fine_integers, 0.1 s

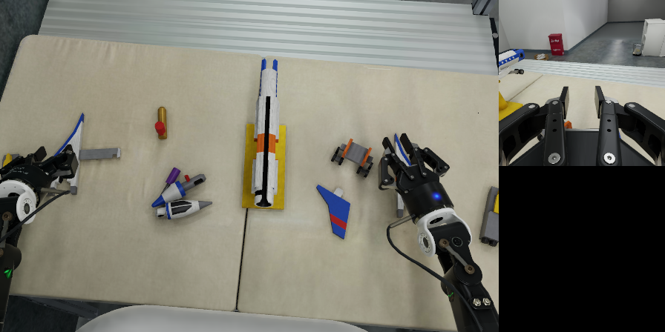R 526 -281 137, 93 33 -15, 32 -94 -6, 35. L 472 398 96, 80 2 -60, -10 99 -10, 55. Camera 98 -28 962, 39 3 -92, 8 -100 0
52579,-28077,13737,-21811,-3023,-18554,3458,47170,39790,9555,-1683,22058,-583,5492

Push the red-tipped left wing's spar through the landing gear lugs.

51141,-27855,10975,-22000,-4109,-17865,3442,44880,41332,7723,-1393,23036,-307,5434
